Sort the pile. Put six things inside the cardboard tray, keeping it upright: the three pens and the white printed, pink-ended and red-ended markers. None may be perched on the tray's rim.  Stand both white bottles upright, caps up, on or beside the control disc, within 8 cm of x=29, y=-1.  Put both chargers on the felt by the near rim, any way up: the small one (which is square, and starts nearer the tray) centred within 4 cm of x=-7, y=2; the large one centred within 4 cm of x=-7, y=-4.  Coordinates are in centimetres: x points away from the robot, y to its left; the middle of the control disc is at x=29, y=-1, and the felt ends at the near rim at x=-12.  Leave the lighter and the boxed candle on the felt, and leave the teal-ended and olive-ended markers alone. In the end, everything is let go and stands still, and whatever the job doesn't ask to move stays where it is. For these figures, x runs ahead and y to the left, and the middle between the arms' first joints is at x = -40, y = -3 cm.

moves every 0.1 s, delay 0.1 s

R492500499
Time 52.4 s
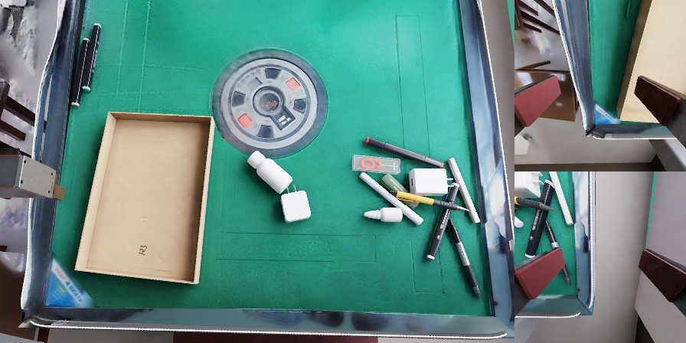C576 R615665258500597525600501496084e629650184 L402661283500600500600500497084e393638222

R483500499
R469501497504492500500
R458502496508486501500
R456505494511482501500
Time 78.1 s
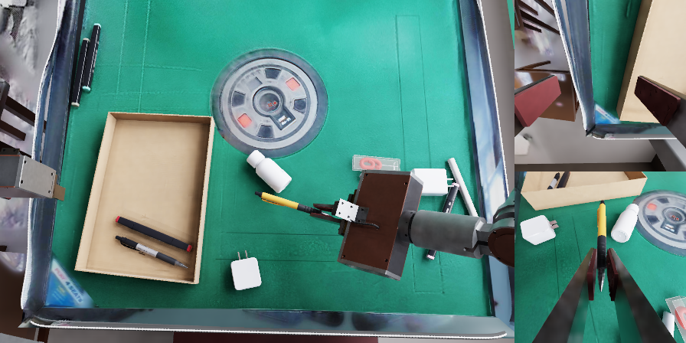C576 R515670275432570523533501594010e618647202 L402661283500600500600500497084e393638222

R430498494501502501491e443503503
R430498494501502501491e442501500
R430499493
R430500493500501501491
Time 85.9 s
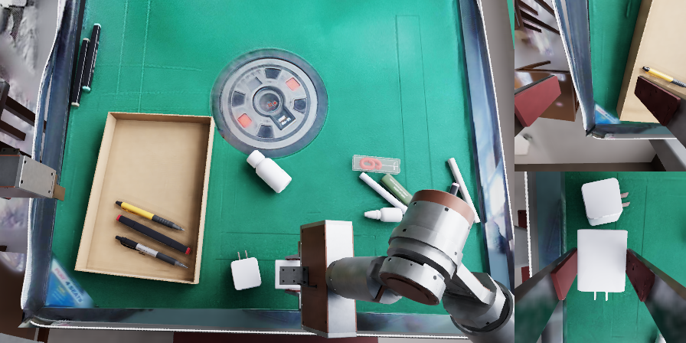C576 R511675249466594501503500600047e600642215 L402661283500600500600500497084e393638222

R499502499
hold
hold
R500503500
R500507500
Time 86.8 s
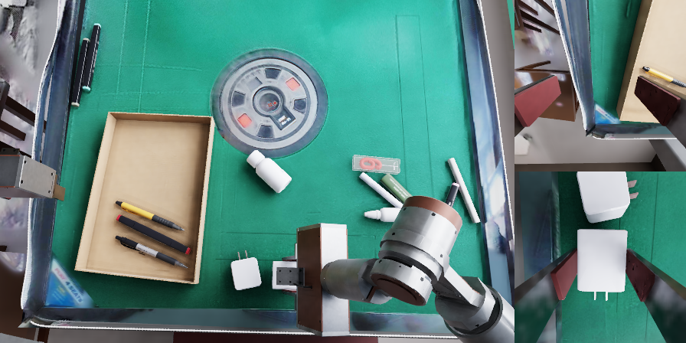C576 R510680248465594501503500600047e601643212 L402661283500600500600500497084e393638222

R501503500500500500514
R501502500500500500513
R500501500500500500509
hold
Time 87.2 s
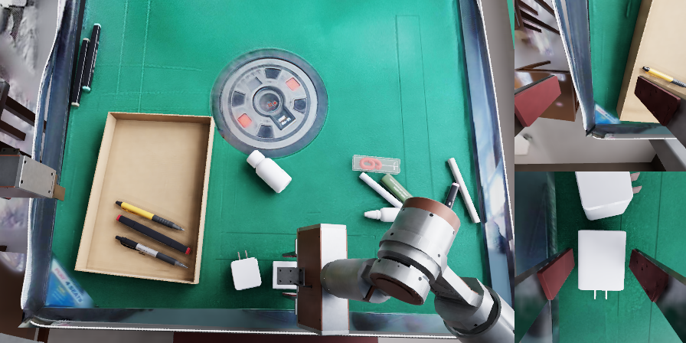C576 R510681248465594501503500600061e601644212 L402661283500600500600500497084e393638222

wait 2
R501493500
R501485500
R516482507499497501500
R531481514499495502500
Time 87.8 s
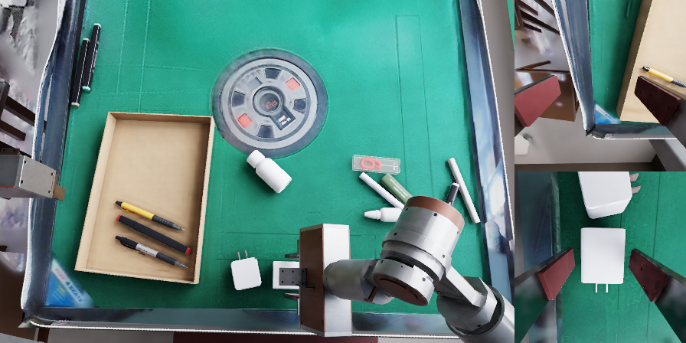C576 R513677248465594499500501600060e605642214 L402661283500600500600500497084e393638222

R545487519497484504500
R555491523495474507500
R562495527494471508485
R563497527494469508485
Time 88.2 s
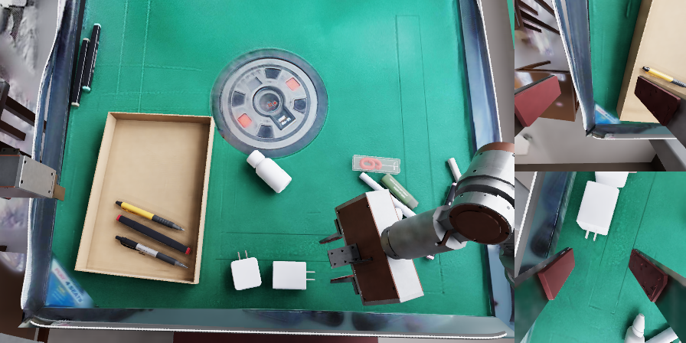C576 R535673257460590480464505593052e618636221 L402661283500600500600500497084e393638222

R564497527494470508481
R563498527494470508485
R563498527494469508493
R561499526493470508500e490468532
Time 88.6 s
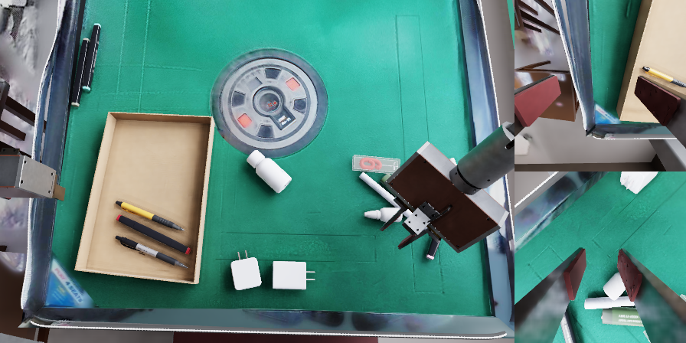C576 R563673268465582454424503565033e627624232 L402661283500600500600500497084e393638222

R554498524495476506500e486470528
R544497520496483504500
R532498514498491502500
R520498510
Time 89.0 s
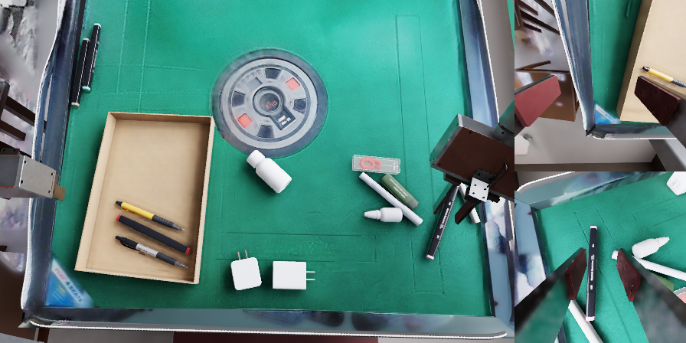C576 R582672276473576441409500542033e624613242 L402661283500600500600500497084e393638222

R510500505
R503500501
hold
hold
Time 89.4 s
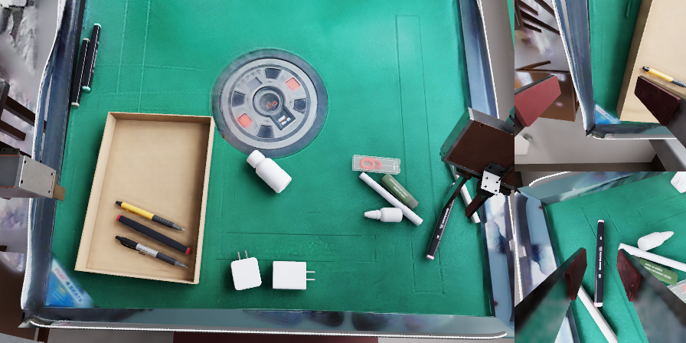C576 R584672277473576441409500541033e624611243 L402661283500600500600500497084e393638222

R500504500
R502508500
R502515500
R501522500500502500500
R500521500
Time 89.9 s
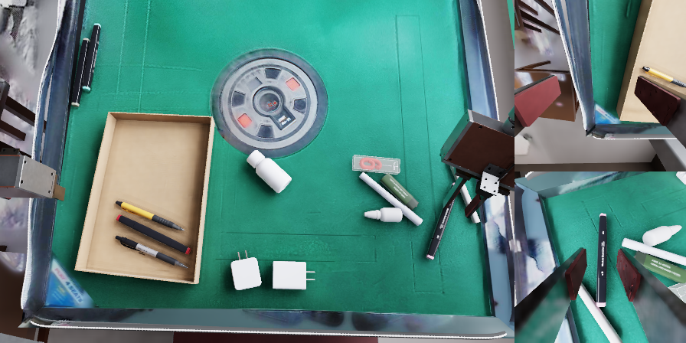C576 R586677277473577442409500542033e624611243 L402661283500600500600500497084e393638222

R500517500
R499511500
R500506500
R500504500500500500467
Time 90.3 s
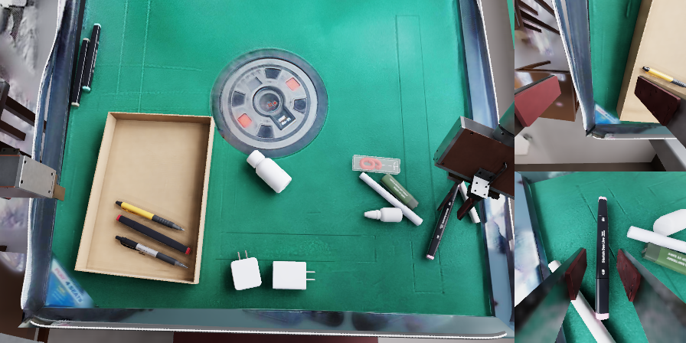C576 R586683277472576442410500543033e621613243 L402661283500600500600500497084e393638222

R500502499500500500467
R500501500500500500486
R500500500500500500486e495501500
R499500500500500500486
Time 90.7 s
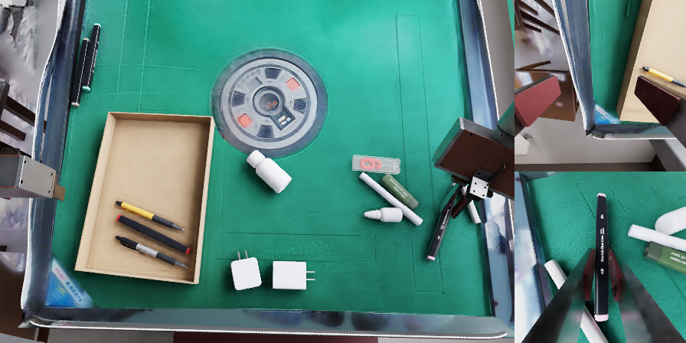C576 R586684277472576442410500543014e621613243 L402661283500600500600500497084e393638222

hold
hold
hold
hold
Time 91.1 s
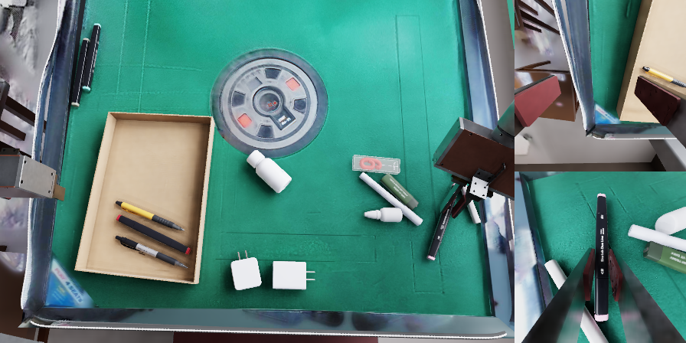C576 R586684277472576442410500543014e621613242 L402661283500600500600500497084e393638222

R500493500
R500486500
R489475500500501500490
R478466501500503500490
R460472501500509500490
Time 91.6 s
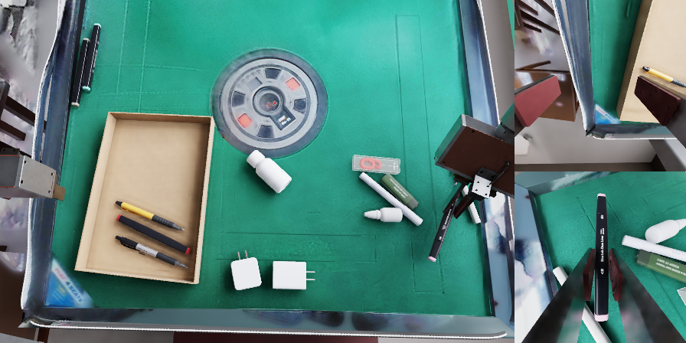C576 R581675276472576442411501545014e621614241 L402661283500600500600500497084e393638222

R444478501500515500490
R438487501501519501490
R437494501501522501490e477526482
R437498500500523501490e472527480
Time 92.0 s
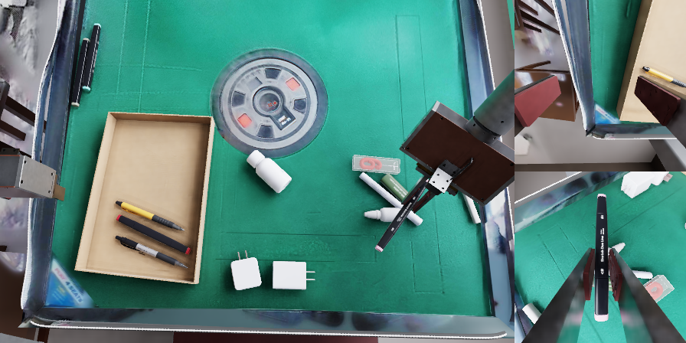C576 R556668278457577453427501569014e615619238 L402661283500600500600500497084e393638222

R435500500500523501490
R436501501500523501490
R436500501500523501490
R436500501500523500490
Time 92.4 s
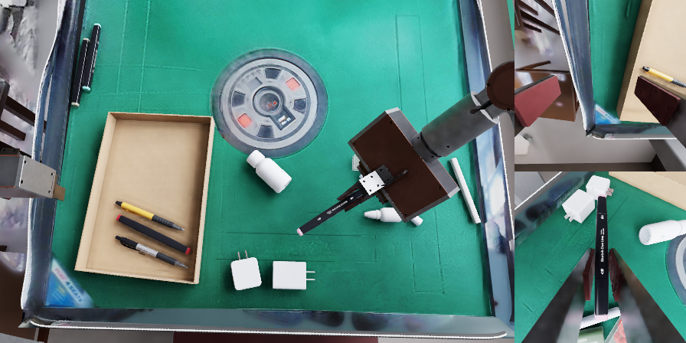C576 R531668279444577468452501588014e605628231 L402661283500600500600500497084e393638222

R437500502501523500490
R436500502501523500490
R437500502501523500490
R438500502501523500490e460510475
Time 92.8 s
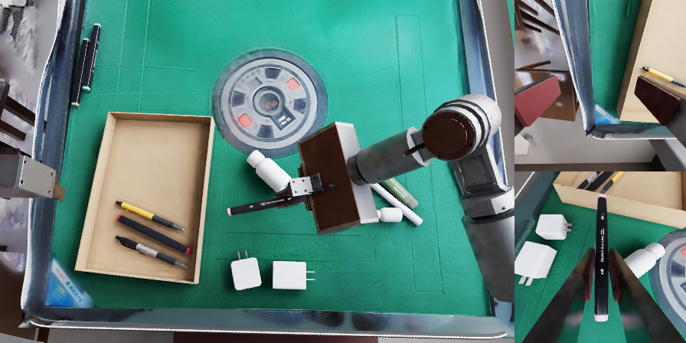C576 R500668281436577493491501600014e590635221 L402661283500600500600500497084e393638222

R437500502501523501490e457507476
R437501502500523501490
R437503502500523500490
R440506502501518500490
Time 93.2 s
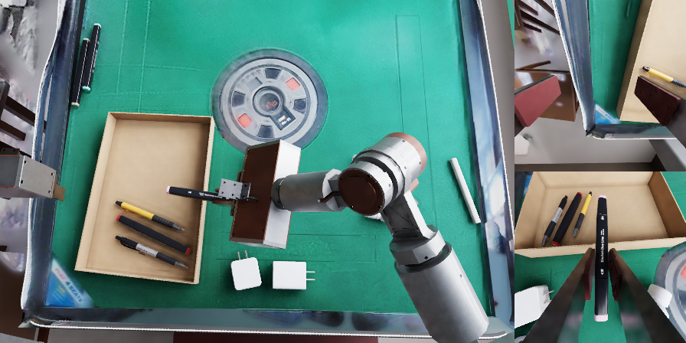C576 R473668282438576516526501597014e573636213 L402661283500600500600500497084e393638222

R440510501501514500490e464485497
R457518501501508499490e479487504
R474523503
R489522503
